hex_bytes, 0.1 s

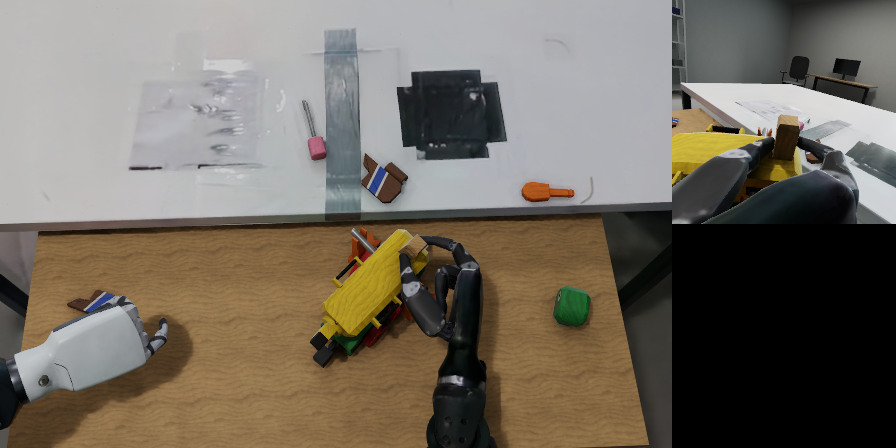R 92 821 345, -71 0 71, 70 -16 70, 20, tips 0 105 169, 1 144 186, -13 98 116, -31 103 119, -51 105 116. L -246 895 273, 24 85 46, 96 -26 -1, 41, tips 36 87 175, 37 145 185, 37 94 119, 53 96 115, 70 102 112. Camera 905, 0 91 42, 100 0 0

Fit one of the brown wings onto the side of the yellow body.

8037DC806800800800FFF80080080080080080080080080080080080080080080081176A8108128448CC70A800800800800800800800800800800800800800800800
